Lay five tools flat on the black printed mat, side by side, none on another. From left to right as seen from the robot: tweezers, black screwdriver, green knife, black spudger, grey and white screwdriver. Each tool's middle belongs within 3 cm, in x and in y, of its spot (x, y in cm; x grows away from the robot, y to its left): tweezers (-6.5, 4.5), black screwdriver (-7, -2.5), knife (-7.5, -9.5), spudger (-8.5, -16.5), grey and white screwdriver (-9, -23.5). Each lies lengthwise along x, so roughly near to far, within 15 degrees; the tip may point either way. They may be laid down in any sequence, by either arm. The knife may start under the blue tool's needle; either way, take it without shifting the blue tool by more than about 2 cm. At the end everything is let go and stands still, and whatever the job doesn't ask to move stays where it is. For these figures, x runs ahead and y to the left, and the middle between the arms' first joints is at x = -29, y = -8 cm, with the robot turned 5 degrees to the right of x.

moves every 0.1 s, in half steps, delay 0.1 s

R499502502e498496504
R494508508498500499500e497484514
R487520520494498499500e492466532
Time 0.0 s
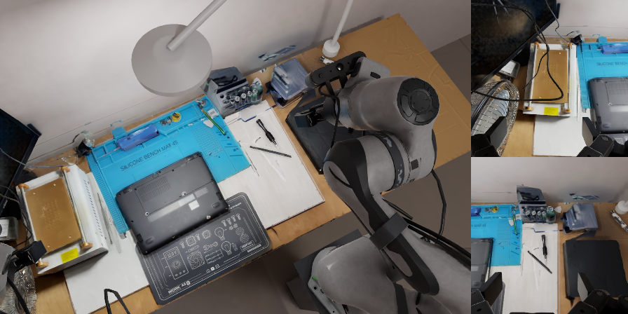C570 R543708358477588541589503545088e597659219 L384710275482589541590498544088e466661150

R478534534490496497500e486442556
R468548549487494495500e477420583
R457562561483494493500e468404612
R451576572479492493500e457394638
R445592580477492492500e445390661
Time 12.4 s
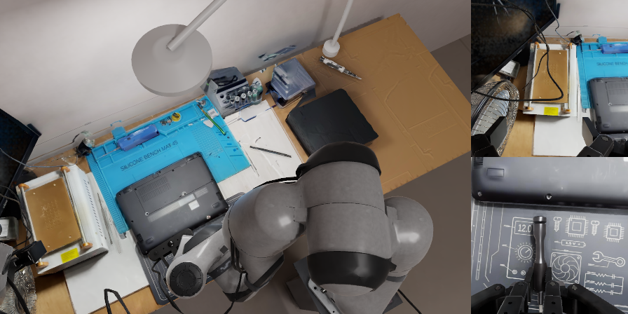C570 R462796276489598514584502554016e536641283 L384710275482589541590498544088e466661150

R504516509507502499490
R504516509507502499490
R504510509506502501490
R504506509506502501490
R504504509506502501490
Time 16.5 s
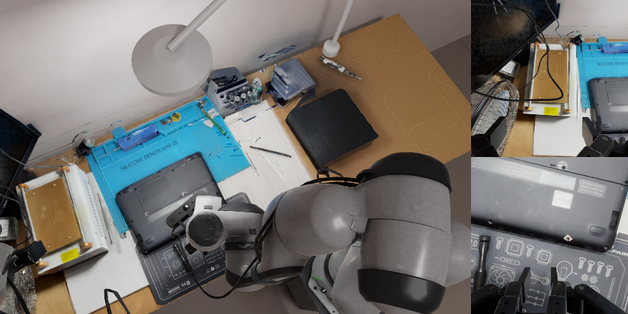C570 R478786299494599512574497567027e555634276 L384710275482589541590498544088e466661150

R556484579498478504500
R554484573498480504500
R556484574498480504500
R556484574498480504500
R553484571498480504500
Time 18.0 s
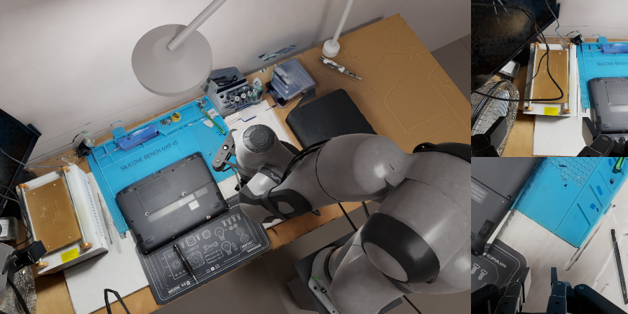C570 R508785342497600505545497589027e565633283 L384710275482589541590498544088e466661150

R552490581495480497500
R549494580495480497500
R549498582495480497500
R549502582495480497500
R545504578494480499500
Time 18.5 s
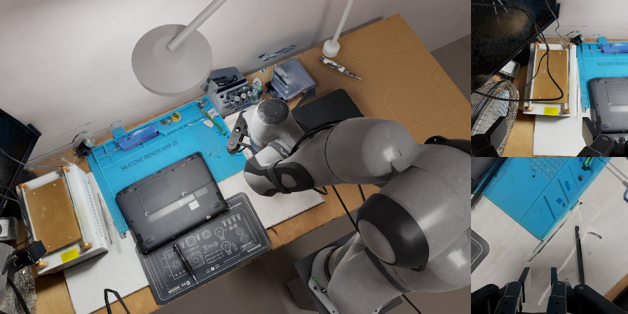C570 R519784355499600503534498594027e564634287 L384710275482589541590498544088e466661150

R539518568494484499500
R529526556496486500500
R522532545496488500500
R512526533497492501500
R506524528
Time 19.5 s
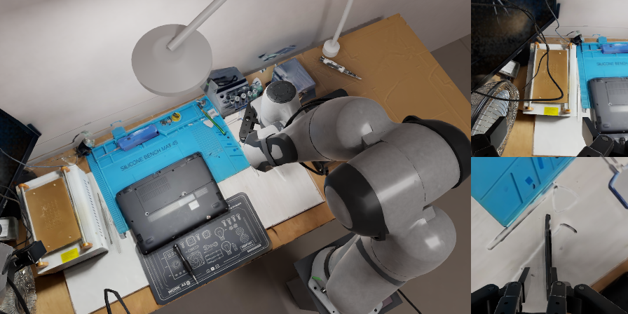C570 R526791365503600498526501597027e556637296 L384710275482589541590498544088e466661150

R497514519503500506500
R495512518503500506500
R495510518503500506500
R493506517503498506500
R494504515503498506500
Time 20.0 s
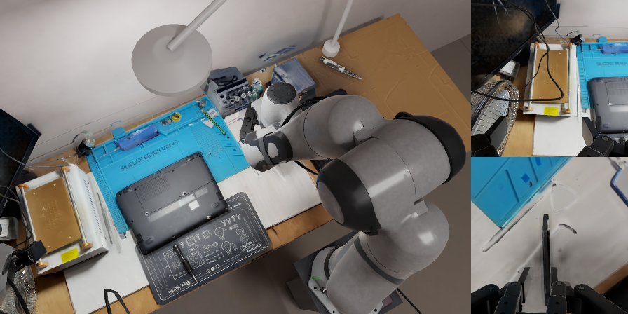C570 R526794365503600498526501597027e554638298 L384710275482589541590498544088e466661150

R494502515503500506500
R494500515503500506500
R496498516503500506500
R496498516503500506500
R494498515503500506500
R494498515503500506500
R494498515503500506500
R494498515503500506500
R494500515503500506500
R498500512
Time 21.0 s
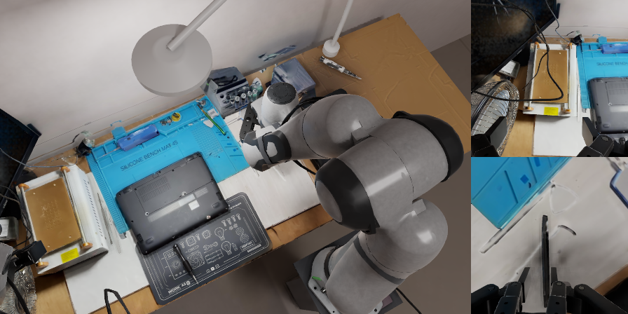C570 R526794366501600499526501597027e554639299 L384710275482589541590498544088e466661150

R498500508
R499500506
R497500505
R497500505
R498500504
R498500504
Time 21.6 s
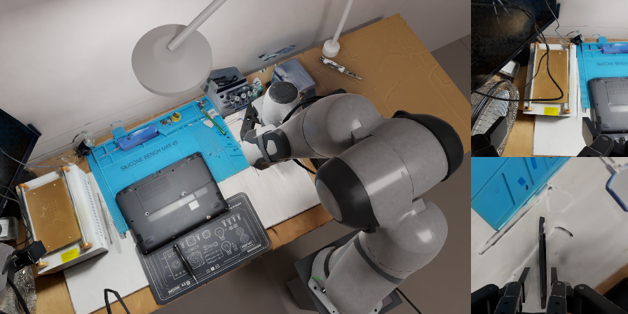C570 R526794367501600499526501597027e554639299 L384710275482589541590498544088e466661150

hold
hold
R501514503
R502524501
R503526499
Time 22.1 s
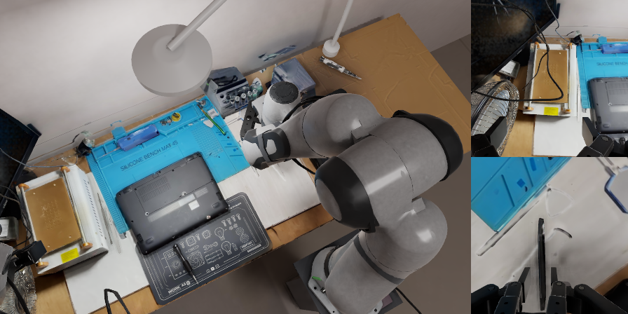C570 R525795367500600500526500597027e553639300 L384710275482589541590498544088e466661150

R503528499
R503526499
R502522501
R501516503
R500512504
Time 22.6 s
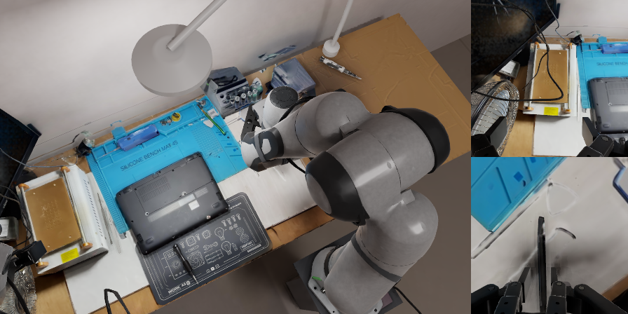C570 R526799366500600499526500597027e550641303 L384710275482589541590498544088e466661150

R498508504
R498506504
R499506502
R499506502
R499508502
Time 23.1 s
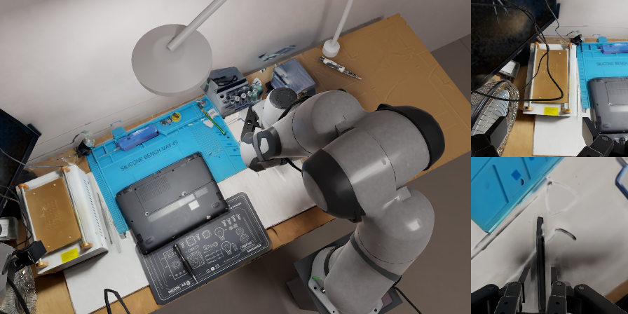C570 R526800367500600499526501597027e549642304 L384710275482589541590498544088e466661150

R499510502
R499512502
R499514502
R499514502
R499514502
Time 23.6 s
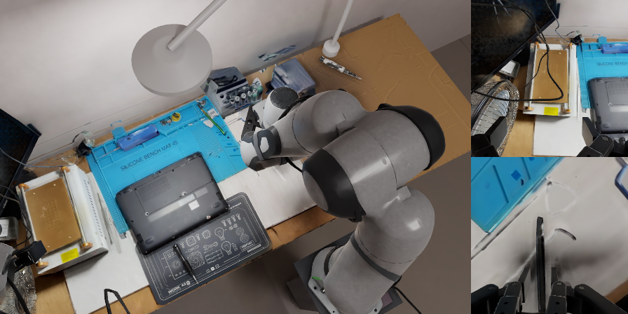C570 R526800367499600499526501597028e549642304 L384710275482589541590498544088e466661150

R499514502
R499514502
R499514502
R499514502
R499514502
R499514502
R499514502
R499514502
R499514502
R500514500
R500514500
R500508500
R500502500
R500502500501498498483
R500502500501498498483
R500502500501498498485
R502498496501498498495e500498496
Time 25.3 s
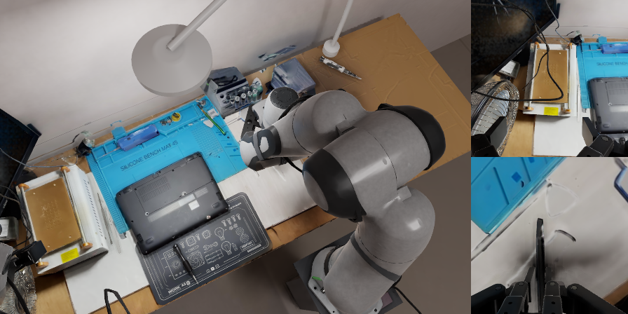C570 R526800367499600500526501597010e550642304 L384710275482589541590498544088e466661150

R504498497
R504498497
R504498497
R504498497
R504498497
R504498497
R504498497
R504498497501498498490
R502498496501500498490
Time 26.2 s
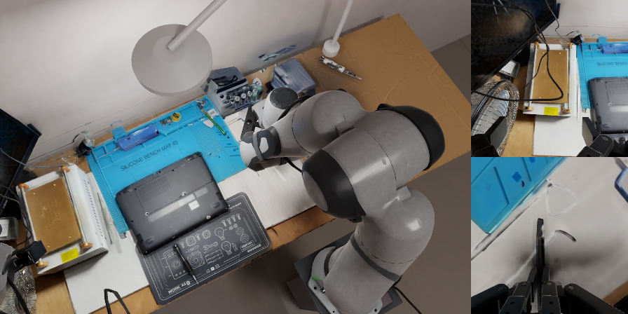C570 R526800367500600500525500597009e549642304 L384710275482589541590498544088e466661150

R502498496500502500492
R503498495
R503500495
R503500495
R503500495
R503500495
R503500495
R503500495
R503500495
R503500495
R503500495
R503500495
R503500495
R503500495
R503500495
R503500495
R503500495
R503500495
R503500495
R504500493
R504500493
R504482493
R503466495
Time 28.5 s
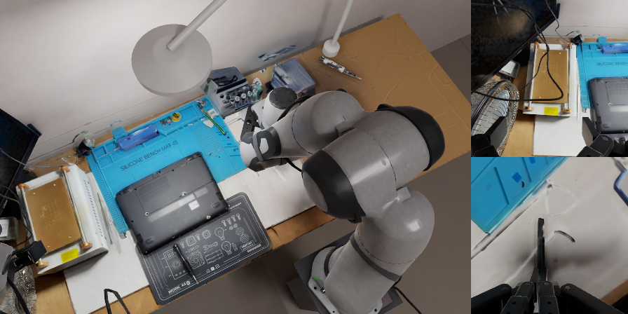C570 R526800367500600500524500597005e550641303 L384710275482589541590498544088e466661150

R501436489
R496406482
R482400452496512503497
R474404425496520503497
R473422414495522504497
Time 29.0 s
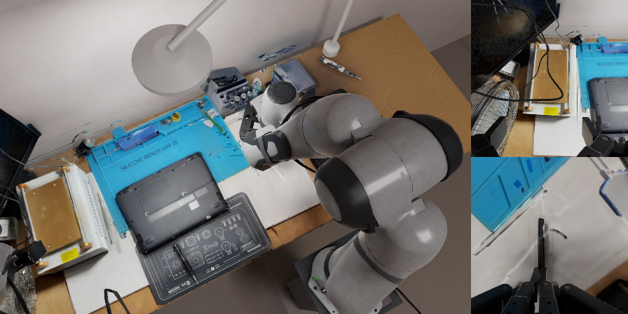C570 R525792368501600502525498597004e554638298 L384710275482589541590498544088e466661150

R471446401495526504497
R472464395495528502497
R471476399495528502497
R471480397496528500497
R468480397497530501497
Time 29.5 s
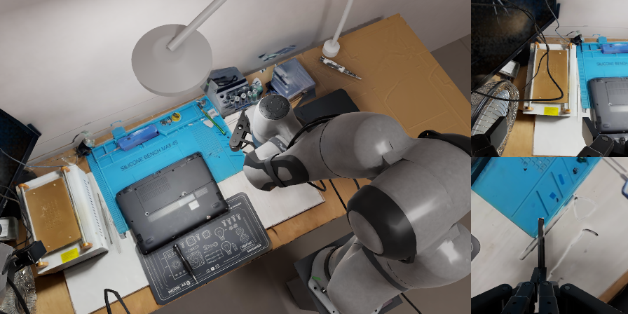C570 R517786352500600501540499592004e563634287 L384710275482589541590498544088e466661150

R470480406497528501497
R470480406497528501497
R470480406500530500497
R473482409500528500497
R472482406500528500497
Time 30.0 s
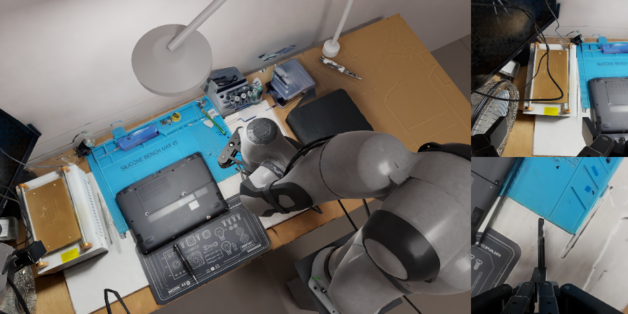C570 R510786336501600500554500584004e566633282 L384710275482589541590498544088e466661150

R470482406500530500497
R473482414499530502497
R470482410499530502497
R469484407499532502497
R471484413499530502497
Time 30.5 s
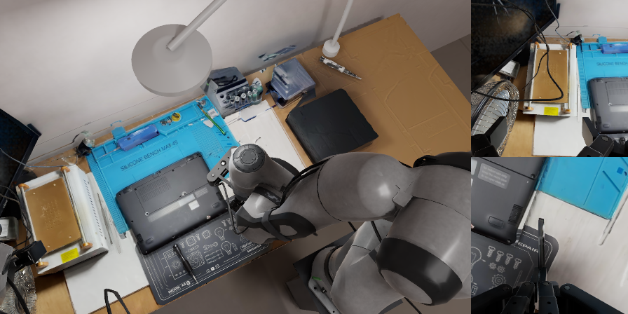C570 R504785321501600500565499576004e567633277 L384710275482589541590498544088e466661150

R470486410499532502497
R471486408499532502497
R473486414499530502497
R473496414499532502497
R473506414499536502497
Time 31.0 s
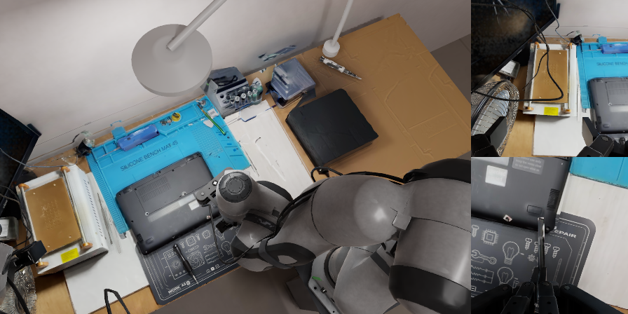C570 R497785305501600500576499565004e567633273 L384710275482589541590498544088e466661150

R479508428499532502497
R486528445499524502497
R492542464497516501497
R495550475498512499497
R498542483496510498497
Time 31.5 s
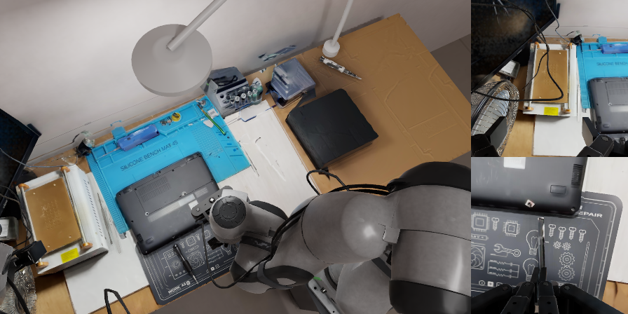C570 R493789295499600501583500556003e563633273 L384710275482589541590498544088e466661150

R499538488496508498497
R498532495498506499497
R496528498498506499497
R496522500499506497497
R497520501
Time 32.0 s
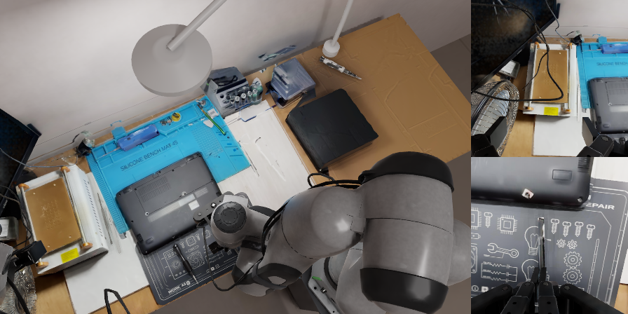C570 R494795294499600500583501555003e555634276 L384710275482589541590498544088e466661150

R494518503
R495516504
R495516506
R495514506
R495512506
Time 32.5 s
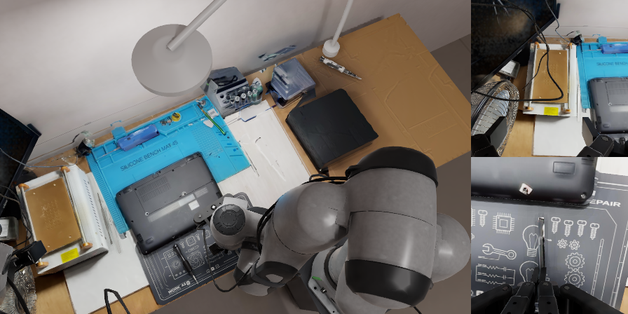C570 R494798293500600500583500555003e551635278 L384710275482589541590498544088e466661150

R495508506
R496504507
R496502507
R496502507
R496502507
R496502507
R498502508
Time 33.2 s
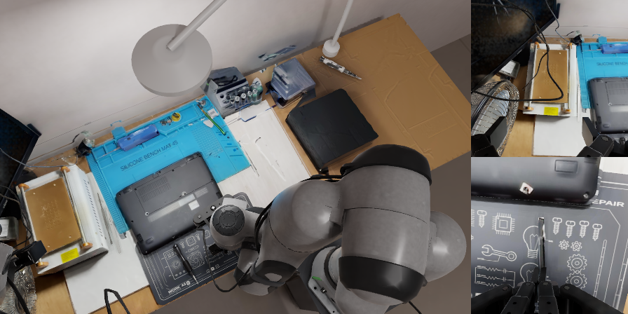C570 R493799293500600500583500555003e549636279 L384710275482589541590498544088e466661150

R499502506
hold
hold
hold
hold
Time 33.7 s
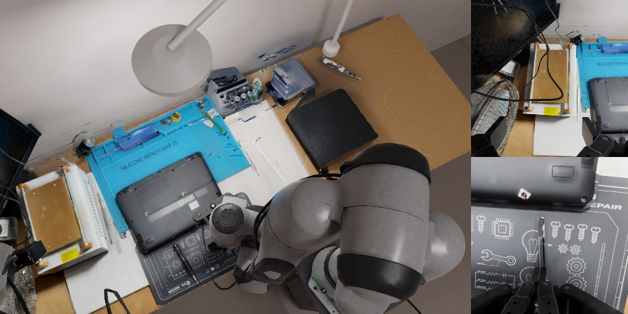C570 R493799294500600500584500554003e549636280 L384710275482589541590498544088e466661150

hold
R504502497
R504502497
R504502497
R504502497
R504502497
R504504497
R504506497
R504508497
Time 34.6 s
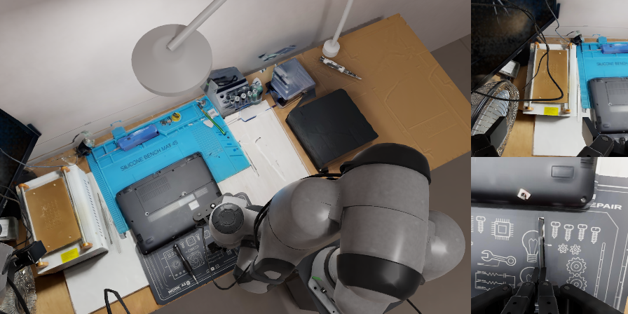C570 R493799294500600500585500553003e549636280 L384710275482589541590498544088e466661150

R504508497
R504508497
R504508497
R504508497
R504508497
R504508497
R504508497
R504508497
R504508497
R504508497
R504508497
R504508497
R504508497
R504508497
R504504497498500499540
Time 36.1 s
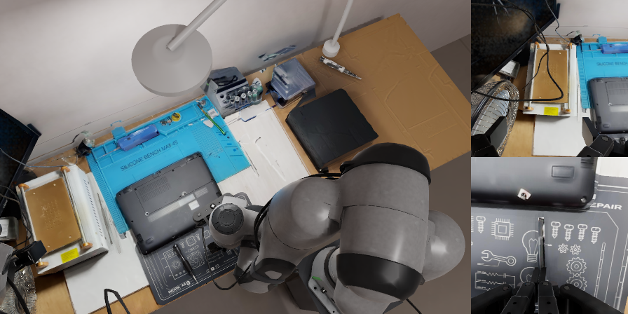C570 R493799294500600500585500553003e549636280 L384710275482589541590498544088e466661150

R504500497498500499540
R503500499498500499537
R500500500500500500528
R500500500500500500520
R500500500500500500511
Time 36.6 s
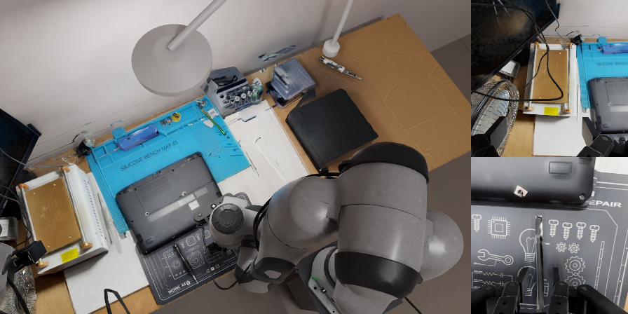C570 R494800294501600500585500553036e548636280 L384710275482589541590498544088e466661150

R497498501
R497496501
R494474503
R490454506501500503500
R490422515501500503488
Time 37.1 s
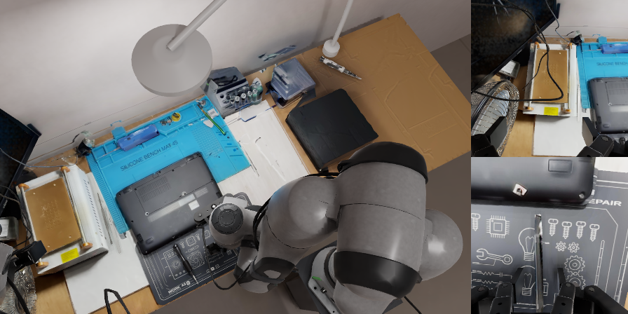C570 R493800294502600499585499553043e550636279 L384710275482589541590498544088e466661150

R491394527502498505488
R493396553503496506490
R495408574503494506500
R501430580502494505500
R501452589500492504500
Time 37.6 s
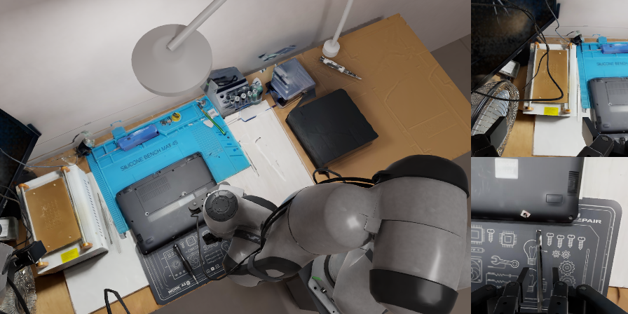C570 R491788301501600500585499553031e560633275 L384710275482589541590498544088e466661150

R499466592500492504500
R497476589499492502500
R495480592499492502500
R491484595499490502500
R491488590499490502500
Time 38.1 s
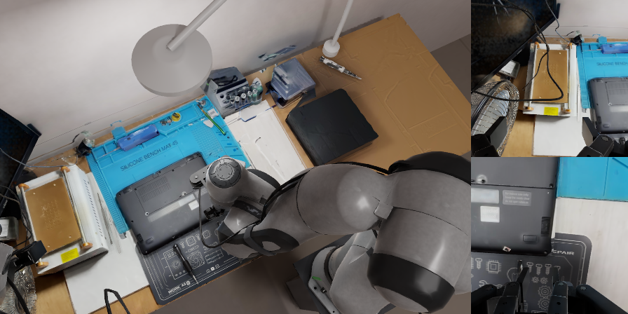C570 R491784319500600500584500554030e561633278 L384710275482589541590498544088e466661150

R489490594500490500500
R490490596500490500500
R488488591500490500500
R489488594500490500500
R488488596499490502500
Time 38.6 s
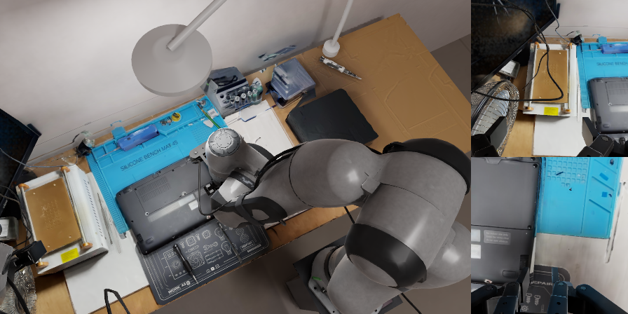C570 R491783334500600501583500556030e557635284 L384710275482589541590498544088e466661150

R488488591499490502500
R487488595499490502500
R486486596497490501500
R484486591497490501500
R483486593499490502500
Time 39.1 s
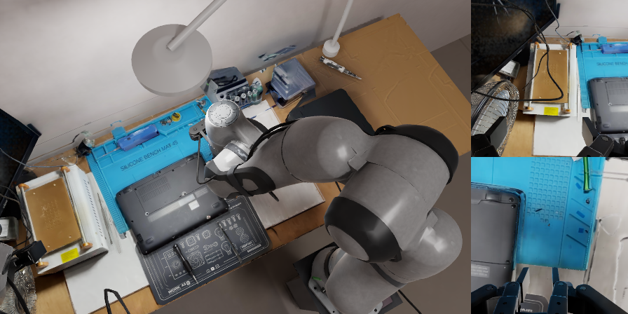C570 R490783351500600501581499559030e553637291 L384710275482589541590498544088e466661150

R482486594499490502500
R482486590499490502500
R483488593499492502500
R482488594499492502500
R481490587498492504500
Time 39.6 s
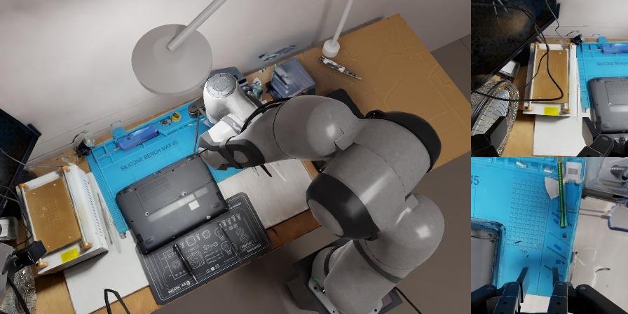C570 R490782368501600501579499561030e548640299 L384710275482589541590498544088e466661150

R481500576498492504500
R480510560498492504500
R479514545498492504500
R480508530497494505500
R480506521497494505500
